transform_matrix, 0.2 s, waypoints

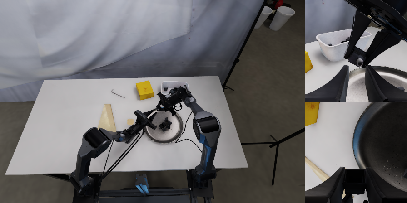R 409 -117 114, 15 55 -82, -67 -56 -49, 26. L 368 -72 120, 70 -70 -14, -71 -71 1, 20. Camera -117 -44 1026, 53 -3 -85, -6 -100 0
right matrix: 0.728 -0.669 0.146 0.409 -0.624 -0.559 0.546 -0.117 -0.284 -0.489 -0.825 0.114; gripper: 0.026
left matrix: 0.104 -0.708 0.698 0.368 -0.096 -0.706 -0.702 -0.072 0.990 0.006 -0.141 0.120; gripper: 0.020

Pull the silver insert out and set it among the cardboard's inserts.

right matrix: 0.728 -0.670 0.146 0.409 -0.624 -0.559 0.546 -0.117 -0.284 -0.489 -0.825 0.114; gripper: 0.000
left matrix: 0.100 -0.712 0.695 0.366 -0.093 -0.702 -0.706 -0.075 0.991 0.005 -0.137 0.118; gripper: 0.021
